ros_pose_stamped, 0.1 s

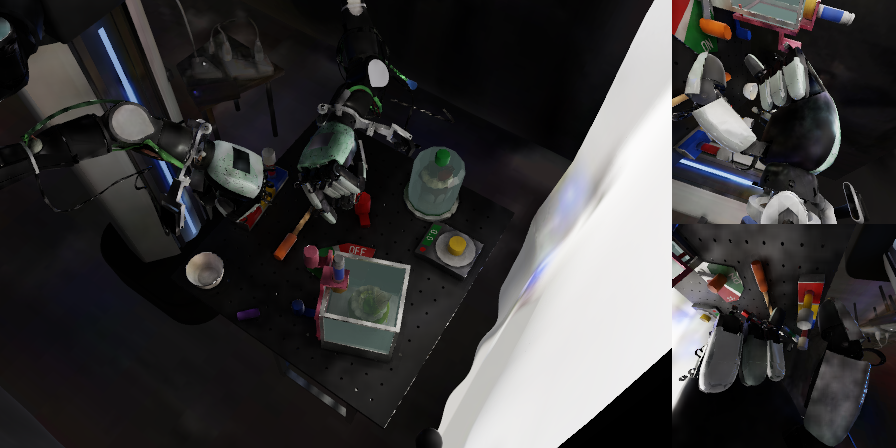R 291 -93 108, -33 32 -89, -86 -48 15, 48, tips 41 109 69, 45 35 76, 24 75 5, 38 75 -8, 53 71 -22. L 454 6 104, 14 -39 -91, 4 -92 40, 34, tips 21 -102 76, 22 -42 77, 16 -73 12, 32 -74 0, 49 -73 -10. Camera 724 -396 902, -28 41 -87, 82 57 0
right_pose: {position: {x: 0.2909, y: -0.0933, z: 0.1081}, orientation: {x: -0.829, y: 0.506, z: 0.232, w: 0.052}}
right_gripper: {position: 0.0479}
right_thumb: {thumb_x: 0.0413, thumb_y: 0.1088, thumb_z: 0.0687}
right_index: {index_x: 0.0445, index_y: 0.0351, index_z: 0.0760}
right_middle: {middle_x: 0.0243, middle_y: 0.0747, middle_z: 0.0050}
right_ring: {ring_x: 0.0376, ring_y: 0.0748, ring_z: -0.0084}
right_little: {little_x: 0.0526, little_y: 0.0712, little_z: -0.0219}
left_pose: {position: {x: 0.4538, y: 0.0060, z: 0.1038}, orientation: {x: 0.977, y: 0.032, z: 0.066, w: 0.200}}
left_gripper: {position: 0.0338}
left_thumb: {thumb_x: 0.0210, thumb_y: -0.1017, thumb_z: 0.0755}
left_index: {index_x: 0.0220, index_y: -0.0421, index_z: 0.0775}
left_middle: {middle_x: 0.0161, middle_y: -0.0733, middle_z: 0.0125}
left_ring: {ring_x: 0.0322, ring_y: -0.0740, ring_z: 0.0001}
left_little: {little_x: 0.0492, little_y: -0.0729, little_z: -0.0100}

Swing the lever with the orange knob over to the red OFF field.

right_pose: {position: {x: 0.2803, y: -0.0718, z: 0.1115}, orientation: {x: -0.853, y: 0.498, z: 0.148, w: 0.048}}
right_gripper: {position: 0.0491}
right_thumb: {thumb_x: 0.0412, thumb_y: 0.1095, thumb_z: 0.0688}
right_index: {index_x: 0.0445, index_y: 0.0343, index_z: 0.0761}
left_pose: {position: {x: 0.4610, y: -0.0133, z: 0.0955}, orientation: {x: 0.979, y: -0.028, z: 0.114, w: 0.165}}
left_gripper: {position: 0.0317}
left_thumb: {thumb_x: 0.0210, thumb_y: -0.1020, thumb_z: 0.0756}
left_index: {index_x: 0.0220, index_y: -0.0419, index_z: 0.0775}
